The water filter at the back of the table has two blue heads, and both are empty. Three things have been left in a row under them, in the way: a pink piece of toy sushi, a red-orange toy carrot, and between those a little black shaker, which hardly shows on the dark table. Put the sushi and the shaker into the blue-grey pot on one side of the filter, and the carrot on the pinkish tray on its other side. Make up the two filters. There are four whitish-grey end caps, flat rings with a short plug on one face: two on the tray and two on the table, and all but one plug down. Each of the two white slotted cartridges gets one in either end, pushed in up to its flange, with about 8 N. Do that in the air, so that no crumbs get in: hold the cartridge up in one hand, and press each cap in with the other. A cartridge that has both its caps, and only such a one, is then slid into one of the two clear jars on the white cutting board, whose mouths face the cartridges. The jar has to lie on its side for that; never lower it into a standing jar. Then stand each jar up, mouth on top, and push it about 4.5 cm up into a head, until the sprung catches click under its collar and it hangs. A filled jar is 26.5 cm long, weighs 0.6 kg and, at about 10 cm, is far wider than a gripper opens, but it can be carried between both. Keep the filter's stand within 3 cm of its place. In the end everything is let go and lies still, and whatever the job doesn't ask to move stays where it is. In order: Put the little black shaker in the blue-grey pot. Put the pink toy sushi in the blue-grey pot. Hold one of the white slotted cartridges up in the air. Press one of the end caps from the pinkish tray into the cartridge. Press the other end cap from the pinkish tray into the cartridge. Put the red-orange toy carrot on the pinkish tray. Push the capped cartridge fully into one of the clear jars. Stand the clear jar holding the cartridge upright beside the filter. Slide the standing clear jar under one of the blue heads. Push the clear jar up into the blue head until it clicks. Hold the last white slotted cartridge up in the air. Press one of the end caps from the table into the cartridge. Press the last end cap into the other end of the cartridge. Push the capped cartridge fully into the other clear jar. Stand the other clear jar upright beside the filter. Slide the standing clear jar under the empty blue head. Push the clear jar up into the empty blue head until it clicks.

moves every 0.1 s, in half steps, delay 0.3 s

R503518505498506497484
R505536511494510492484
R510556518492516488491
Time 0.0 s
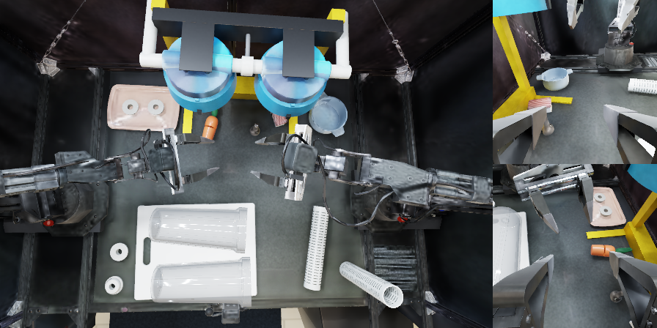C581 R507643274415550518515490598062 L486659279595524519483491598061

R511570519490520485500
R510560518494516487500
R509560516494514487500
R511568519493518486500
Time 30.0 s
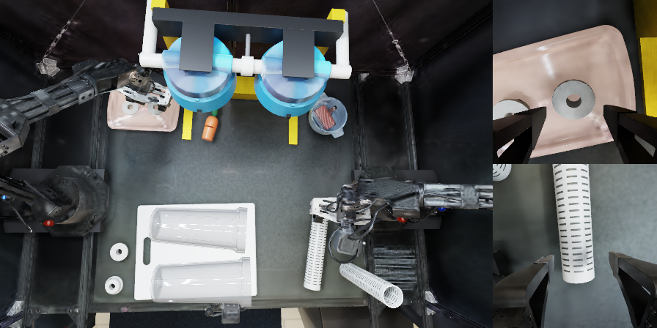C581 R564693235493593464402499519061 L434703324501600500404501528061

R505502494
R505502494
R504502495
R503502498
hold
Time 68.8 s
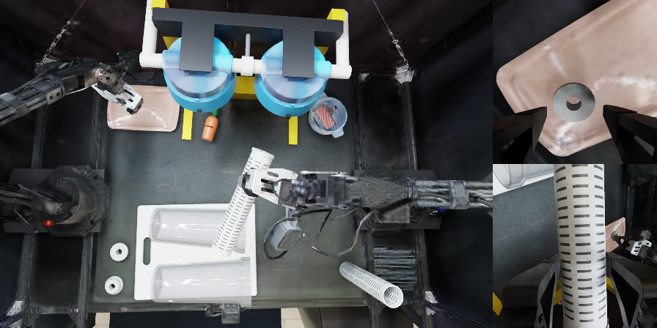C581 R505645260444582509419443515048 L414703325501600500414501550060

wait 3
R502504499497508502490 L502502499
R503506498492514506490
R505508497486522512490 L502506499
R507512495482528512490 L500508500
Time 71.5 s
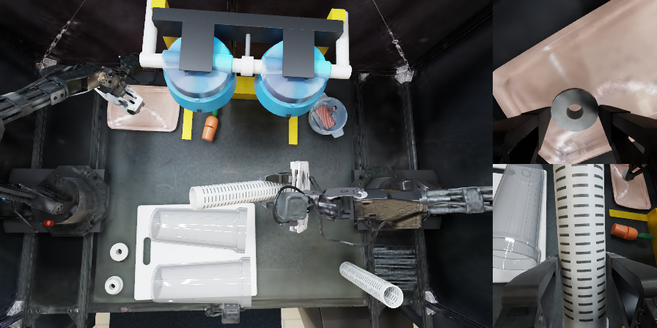C581 R513659257422560515505481598048 L414707325501600501413501550050

R504508495492506506490 L501462502
R502508496493504505490 L506460508
R501506497 L507466510
R501504497499500503490 L507470510
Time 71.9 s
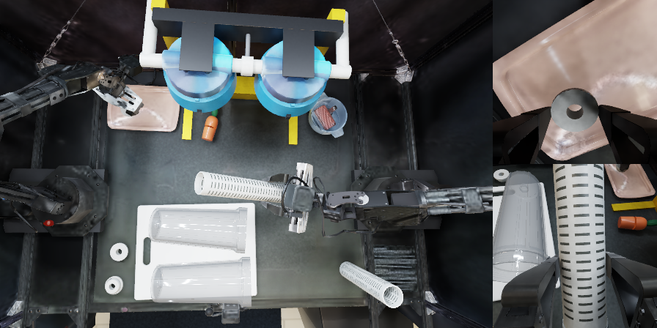C581 R513661256419556516516495599048 L413706323500600498413501550050

R502506499 L507470510
R501504497500500500490 L507468510
R501506497500500500490 L507468510
R499504498498500501490 L508468512
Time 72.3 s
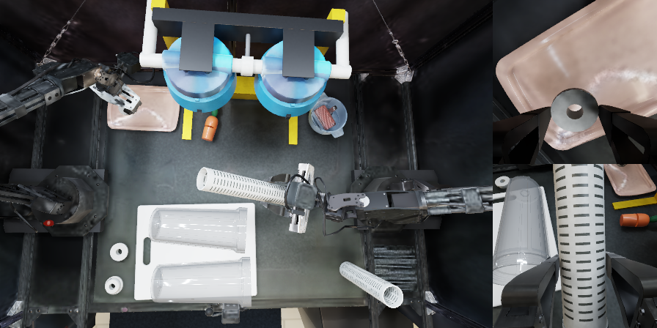C581 R514661256418555516518499598048 L413703323500600498413501550050

R499504498 L507476510
L507482510
L507484510
R501504502 L507484510
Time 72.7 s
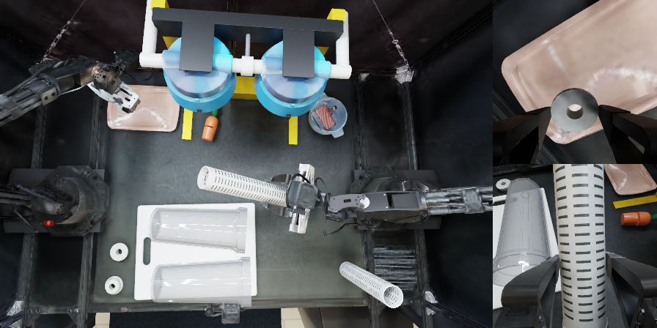C581 R514661255417554515519501598048 L413700323500600498413501550050

R501504502 L507484510
L507484510
L506488508
L503494505
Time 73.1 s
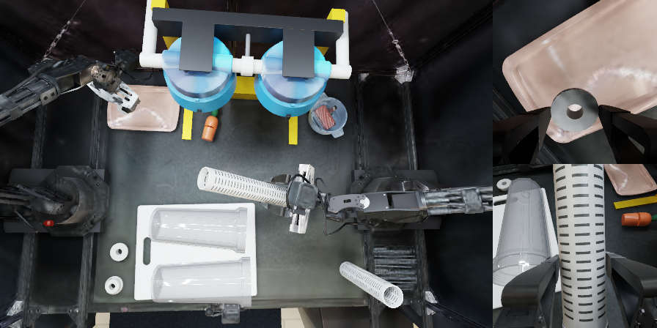C581 R514661255417554515518500598048 L413699324500600499413501550050

L502496503
hold
hold
hold
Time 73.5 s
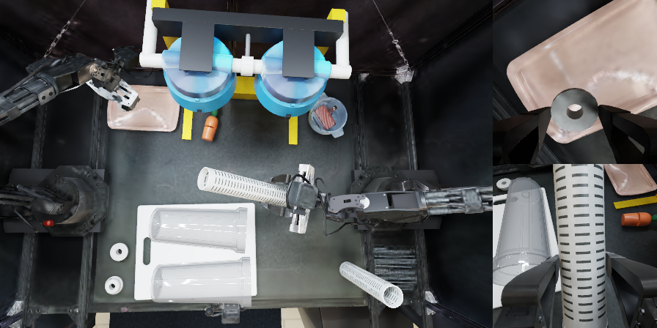C581 R514661255417554515518500598048 L414698325501600500413501550050

L496488481505506497490
L495474465510510493490
L492460432515518487490
L492448411520524484490
L509440404521526481490
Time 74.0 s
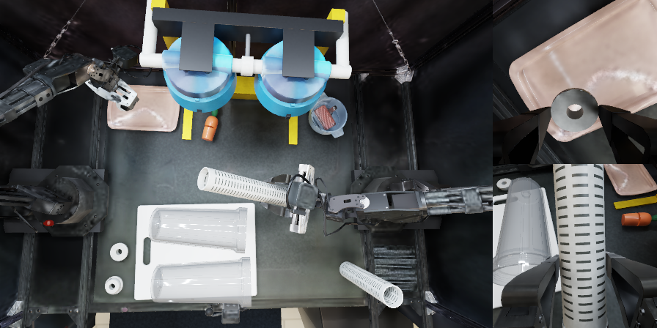C581 R514661255417554515518500598048 L413695323503600504414500552050

L528440406518528480490
L547442410514530481490
L559442413512532482490
L566442416512532482490
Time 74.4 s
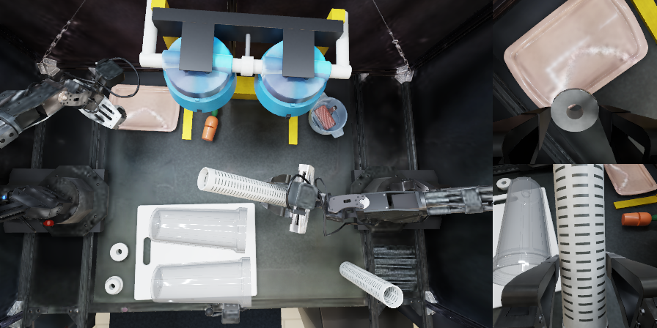C581 R514662255417554515518500598048 L415682308516597517423502564050

L569444416512532482490
L568446422512532482490
L567446428510532483490
L569444438510532483490
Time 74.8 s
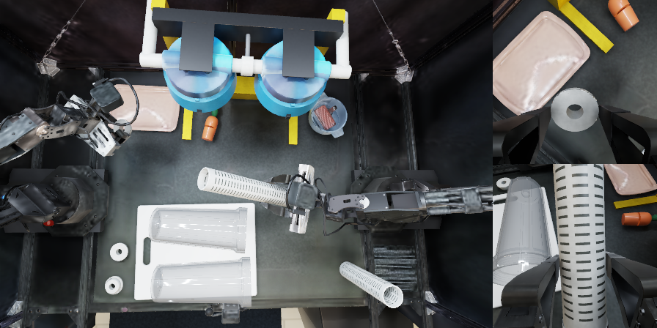C581 R514662255417554515518500598048 L427669294533592522437504578050

L571444444510532483490
L572444453509534482490
L571446459506534481490
L570450464505534482490
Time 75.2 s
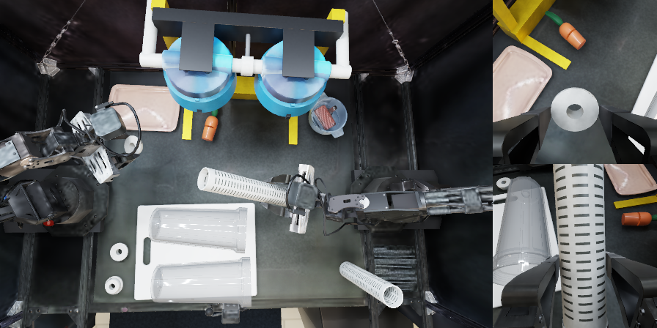C581 R514662255417554515518500598048 L438658281548585521455504589050

L572454467502536482490
L575456468501536480490
L575456471501534480490
L575456471501534480490
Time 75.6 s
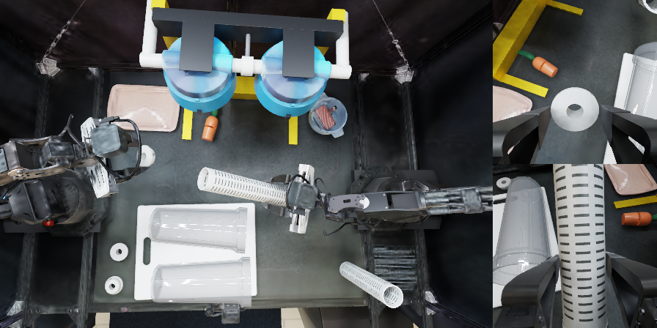C581 R514662255417554515518500598048 L449647274563577512476504597050

L575454471500534478490
L572458470500532478490
L571458473501530477490
L562466477501524480490
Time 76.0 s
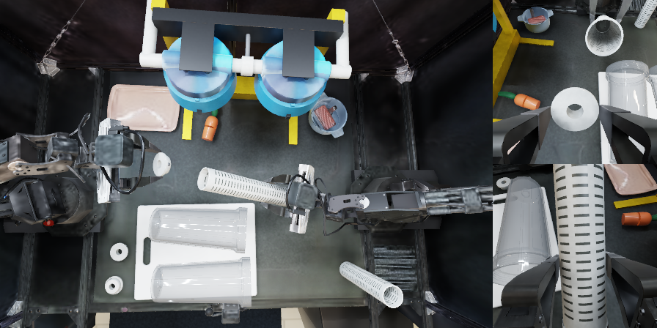C581 R514662255417554515518500598048 L461638268574568499499503600051

L552474484499520484490
L533490492499510491490
L521500498
L513506501
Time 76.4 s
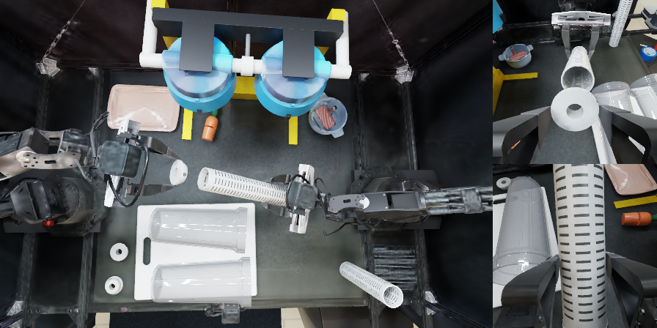C581 R514662255417554515518500598048 L470630263581558487516499599051

L510506500
L510508500
L509508503
L507506503
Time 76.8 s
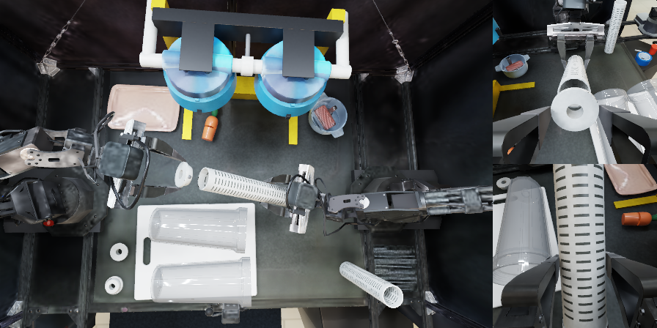C581 R514662255417554515518500598048 L472629263582556486517499598050

L504502502
L503502501
hold
hold
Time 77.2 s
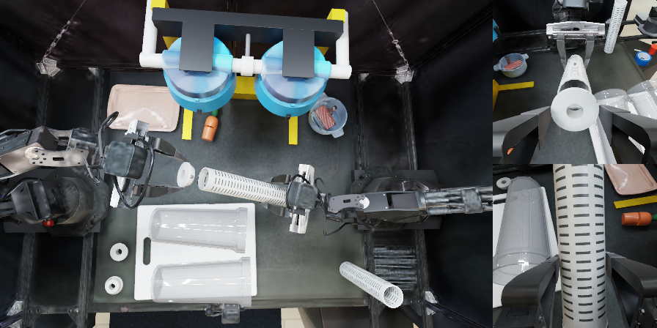C581 R514662255417554515518500598048 L473630263581556486517500598050

hold
L503502498
L508508497
L512510497
L513512498
L514514495
L512512497
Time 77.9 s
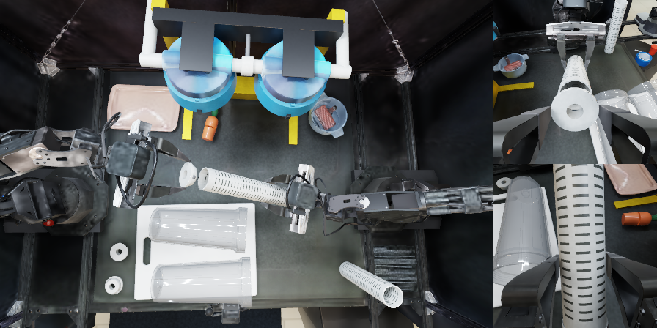C581 R514662255417554515518500598048 L474631263582556486517500598050

L511512495
L509514496
L506510498
L502508499
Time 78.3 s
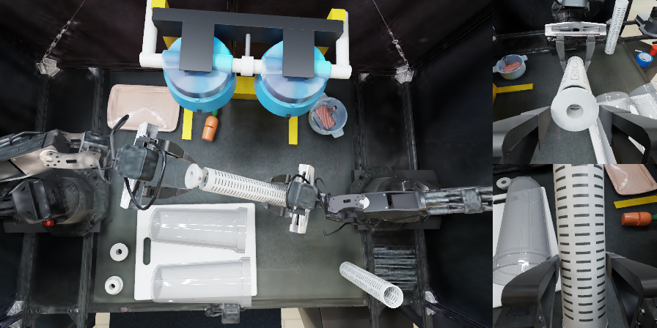C581 R514662255417554515518500598048 L477632262582556486517500598050

L499506498
L497504499
L497504499
L497504499
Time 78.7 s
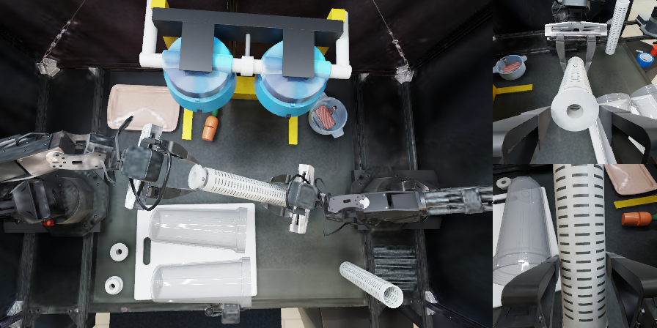C581 R514662255417554515518500598048 L478633262582556486517500598050

L497504499
L497504499
L497504499
L497504499
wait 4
L503502501501500497490
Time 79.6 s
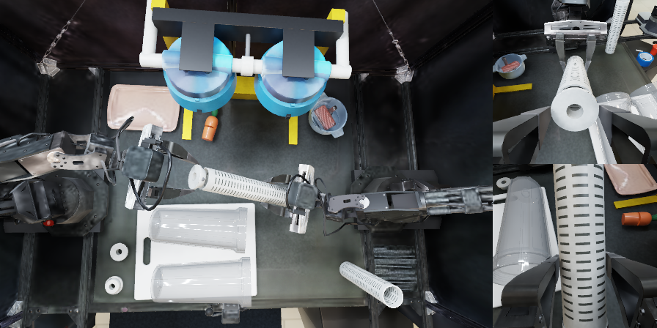C581 R514662255417554515518500598048 L477634262581556486517500598050

L506506498
L506504498
L506504498
L508504497
L509506496
R497496499 L511510495
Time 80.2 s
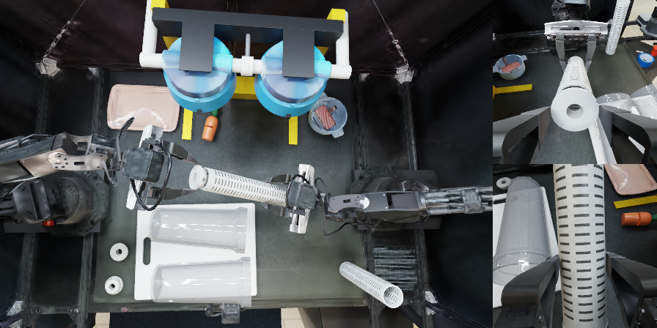C581 R514662255417554515518500598048 L478634262582555486517500599050

R496494501501500502490 L513512494
R494490499502500503490 L513512494499500503490
R493486500503498505490 L512514492
R493486500 L514514488
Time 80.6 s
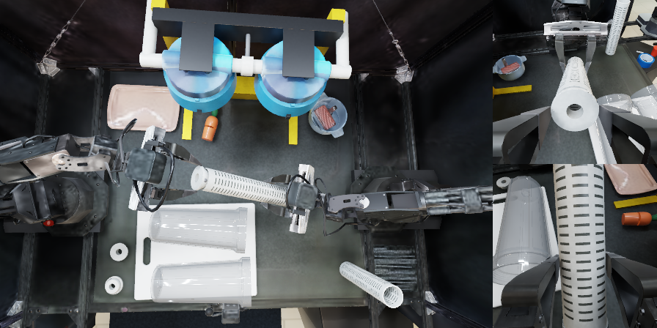C581 R514662255417554515518499598048 L479635262582555486517500599050

R492484498 L514516488501502504490
R492484498501498504490 L509512492
R492482498 L507510493
R492482498 L507508493
